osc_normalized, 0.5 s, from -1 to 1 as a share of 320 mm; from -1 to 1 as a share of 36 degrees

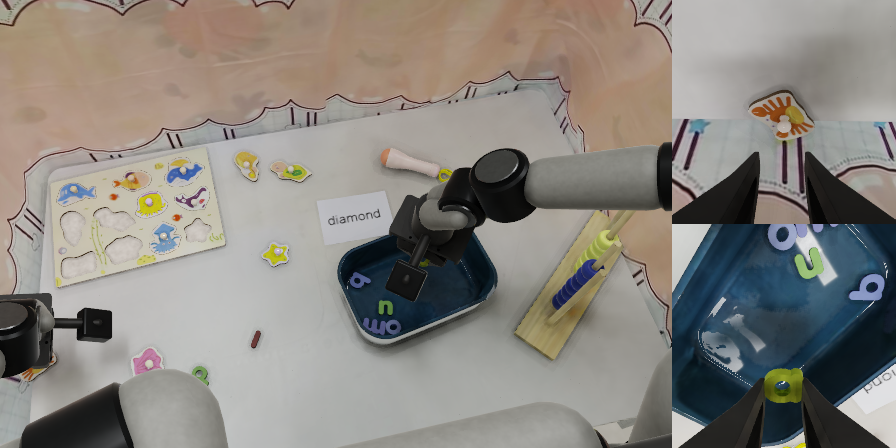R 332 -137 106, -1 0 -100, 65 76 -1, 23. L 336 451 57, 2 34 -94, -100 4 0, 28. Camera 19 69 871, 45 -11 -88, -23 -97 0

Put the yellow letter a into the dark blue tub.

[0.030, -0.092, -0.214, -0.002, -0.004, -0.033, 0.60, 0.000, 0.000, 0.000, 0.000, 0.000, 0.000, 0.35]
